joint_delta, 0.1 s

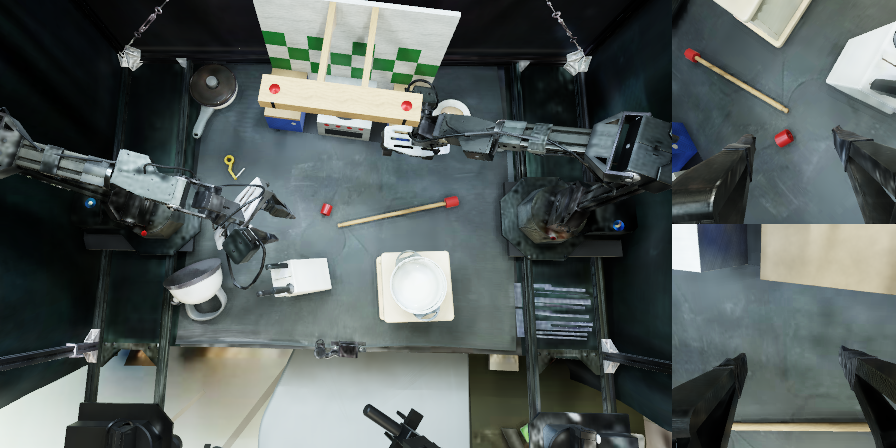R joints -22 0 30 -5 41 75, 144 -110 89, 17 27 -95, -1 -96 -27, 64. L joints -12 -31 43 1 34 40, -61 140 216, -15 -68 -71, -64 62 -46, 53. Camera -200 22 1029, 18 1 -98, 2 -100 -1

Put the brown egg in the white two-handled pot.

R457482485520550586500 L505556409433607664498
